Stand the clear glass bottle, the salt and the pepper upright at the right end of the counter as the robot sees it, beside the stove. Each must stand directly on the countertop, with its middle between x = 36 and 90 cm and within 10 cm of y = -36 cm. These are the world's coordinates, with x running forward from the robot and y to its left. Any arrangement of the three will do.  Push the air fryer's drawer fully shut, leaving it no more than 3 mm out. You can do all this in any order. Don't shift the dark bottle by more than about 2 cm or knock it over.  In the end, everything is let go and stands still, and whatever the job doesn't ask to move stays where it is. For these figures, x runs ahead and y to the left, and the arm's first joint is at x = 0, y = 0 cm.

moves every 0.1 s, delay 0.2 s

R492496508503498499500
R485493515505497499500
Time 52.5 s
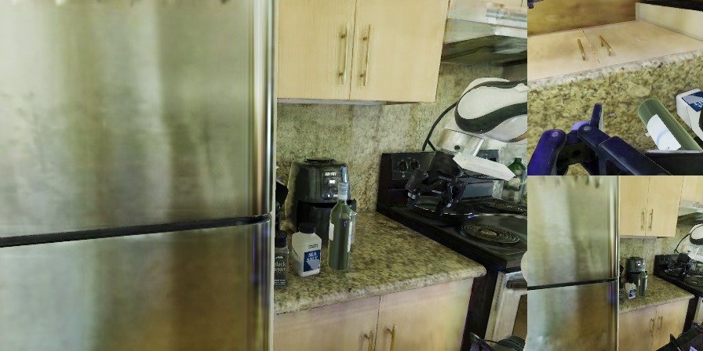C512 R608563419473596508404474486088e659498297

R471486529510494497500
R460481539513491496500
R447475551516488495492
R440473559518486494492
R437472563519485493489
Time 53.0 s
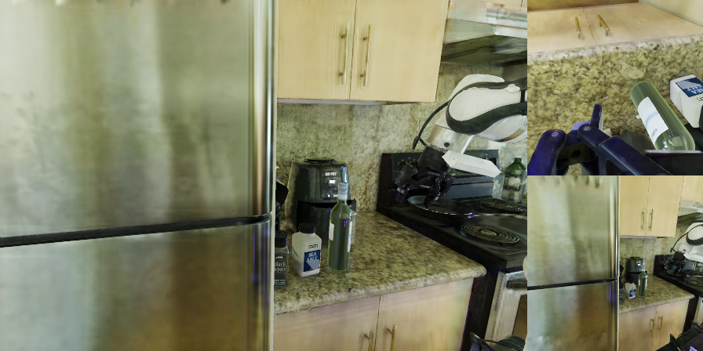C512 R601559426474595518405478479087e659496301

R437472566519485492500
R443475561517487493494
R449478555515488493500
R460483544512490495500
R469486535509492496500
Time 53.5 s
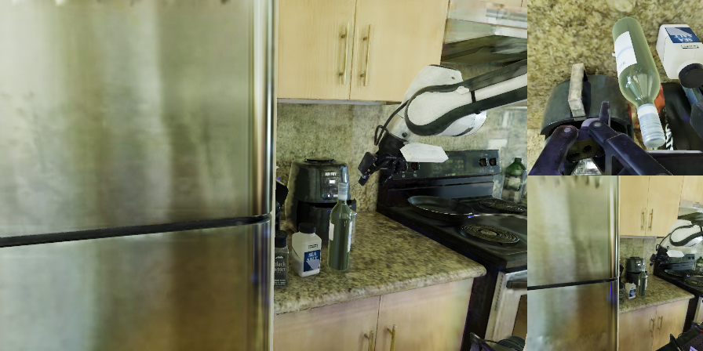C512 R580549446476589538408492461074e652485316

R481491523506494497500
R490493515503496497500
R495495509502497498500
R498495506502498498500
R499496505
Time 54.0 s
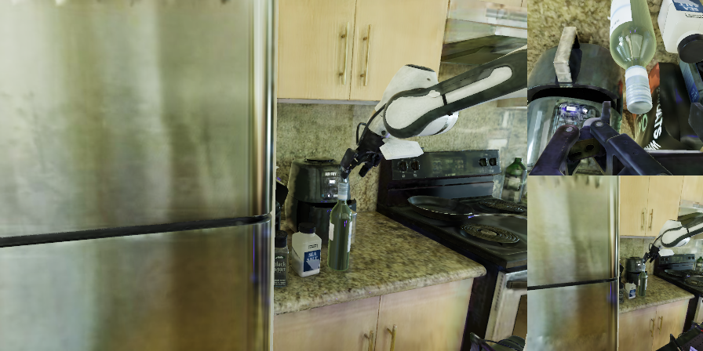C512 R571546456476587543411498454073e647480325

R499496504
R499497504
R499499503
R500500502
hold
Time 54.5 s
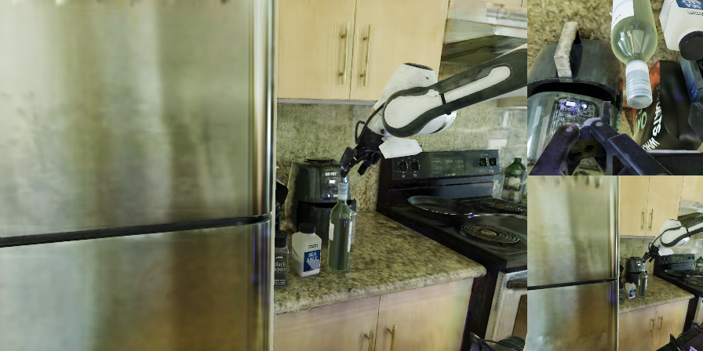C512 R570545456476587544412500452073e647480326

hold
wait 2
R498510507
R495520513
R492534520
R489545525
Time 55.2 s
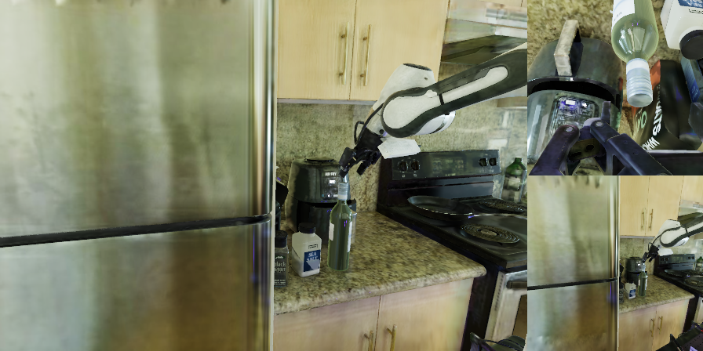C512 R569546458476586544412500452073e646480328

R490543522
R492537518
R495523510499501500491
R498510504500501501491
R500501500500501501481
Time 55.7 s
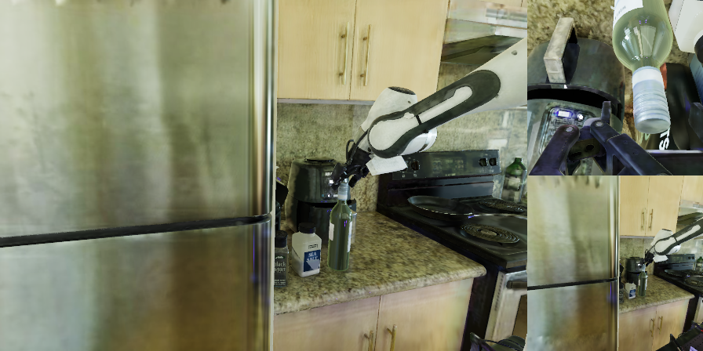C512 R566559465477587544412501452073e640477338

R500498498500501501488
R501498497500501501482
R501498496500501500492
R502498496500501500485
R502498496500501500492
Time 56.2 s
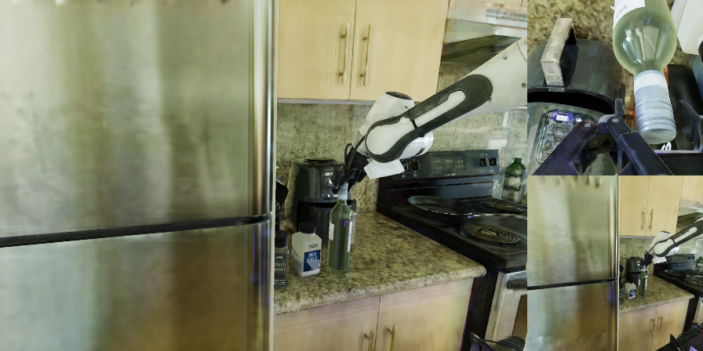C512 R566561467476587544412500452048e639477340

R502499496500501500460
R502499496500501500461
R502500496500501500464
R502500496500501500470
R502496496500501500470
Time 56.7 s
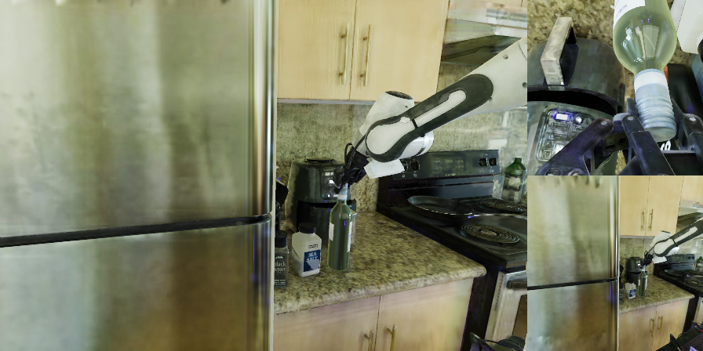C512 R565560466476587544412500452031e639477340

R502492496500500500470
R502482497
R502472498
R501465500
R500462502
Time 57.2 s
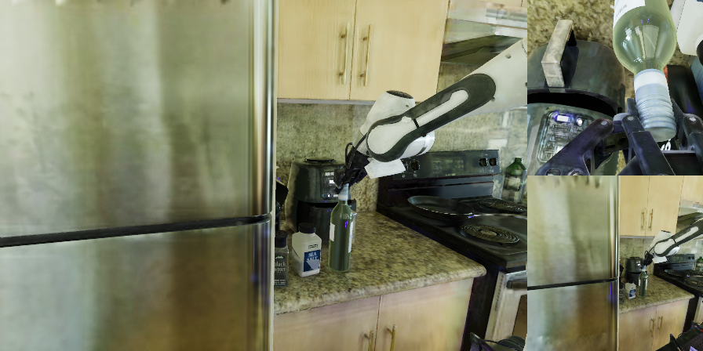C512 R566560465477587544412500453031e640477339

R499469503
R499478504
R499485505
R498489505
R498489505
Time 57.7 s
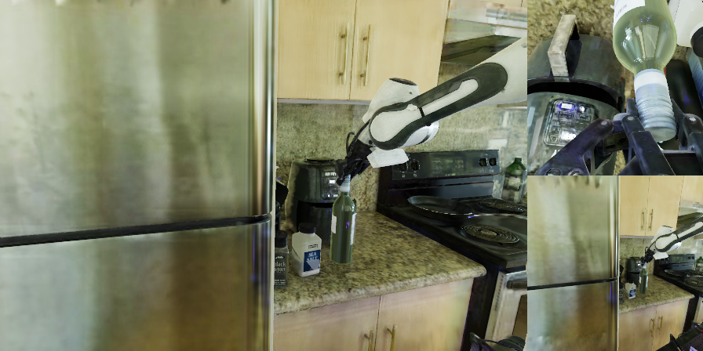C512 R566553464477587544412501453031e641478335

R498490505
R498493504
R498497502
R498500501
R497502500
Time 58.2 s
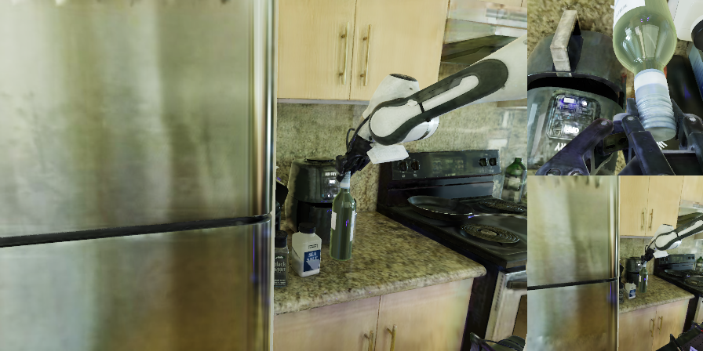C512 R567550465477586545412501453031e641478335

R497503500
R497502500
R497502500
R497500500
R498500500
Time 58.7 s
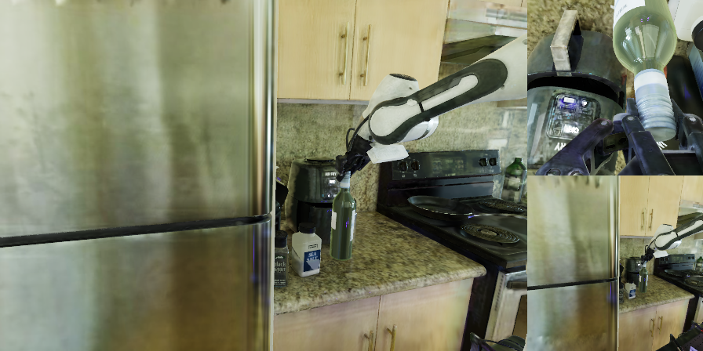C512 R567550465477587544412501453031e641478336

hold
hold
hold
hold
R511499505500502500490
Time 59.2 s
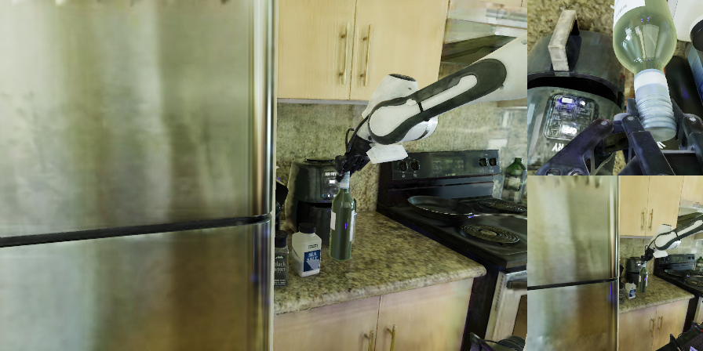C512 R566550465477587544412501452031e641478336

R521499510500503500490
R541499518500505500490
R556499525500507500490
R573499533500509500490
R584499538500510499490
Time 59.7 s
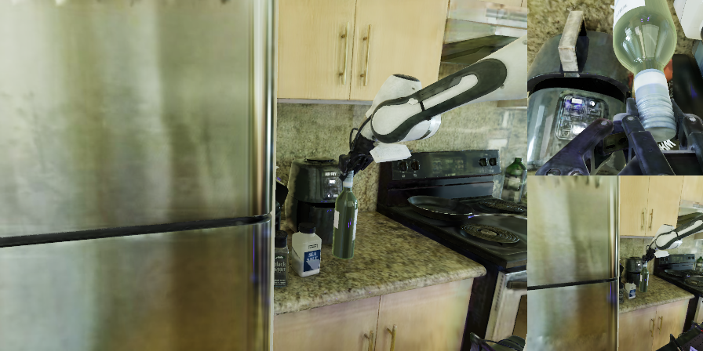C512 R572550469477587544411500455031e642477336

R588499543501511499490
R587498547500511499490
R582498553500512499490
R578498559500512499490
R573499565500512499490
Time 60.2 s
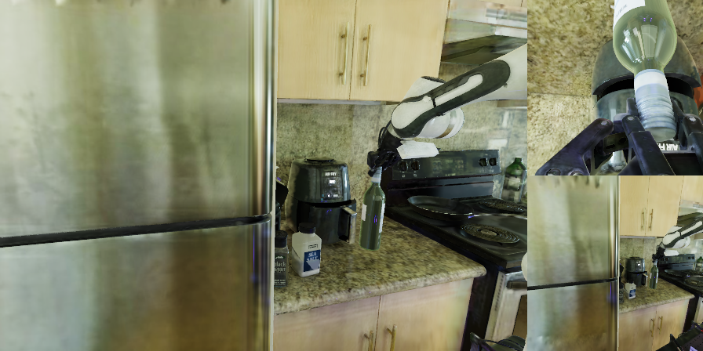C512 R603549484483586547406499467031e644477340

R570500571500512499490
R567500576499512499490
R564500581499512499490
R562503582499511499490
R560506583499511499490
